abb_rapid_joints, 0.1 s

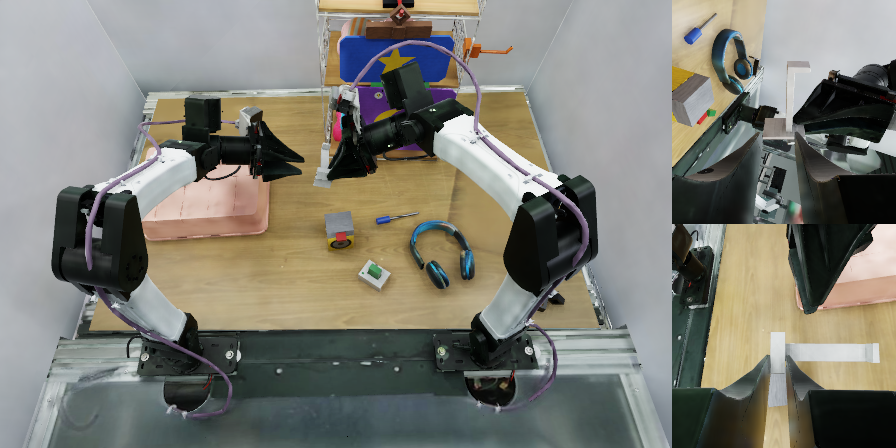R joints 27 96 83 -34 -59 -31, 297 -2 244, -7 92 -38, 98 0 -19, 12. L joints -12 96 64 -7 63 -63, 334 72 221, 18 -94 -28, 21 -24 95, 27. Camera -167 -19 861, 49 2 -87, -1 -100 -2
T_ROB_R: MoveAbsJ [27.1,96.2,83.3,-34.0,-58.7,-31.1], vmax, fine, tool0;
T_ROB_R: g_MoveTo 11.9;
T_ROB_L: MoveAbsJ [-11.7,95.6,64.1,-7.4,63.3,-63.4], vmax, fine, tool0;
T_ROB_L: g_MoveTo 26.9;

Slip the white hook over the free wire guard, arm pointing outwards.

T_ROB_R: MoveAbsJ [27.3,95.7,81.8,-34.8,-60.6,-31.9], vmax, fine, tool0;
T_ROB_R: g_MoveTo 0.0;
T_ROB_L: g_MoveTo 27.1;
